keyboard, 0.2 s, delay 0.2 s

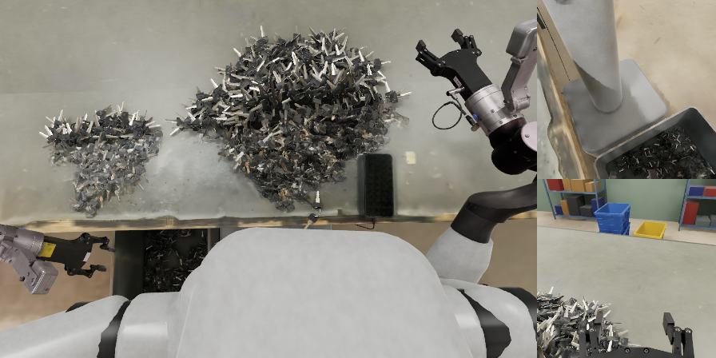R 337 552 356, -31 26 92, 95 2 32, 71. L -382 726 -73, 57 78 -24, -40 1 -91, 40. Camera 788, 0 99 15, 100 0 0

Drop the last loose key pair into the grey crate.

L> d46 r1 w33 i2 e3 j2
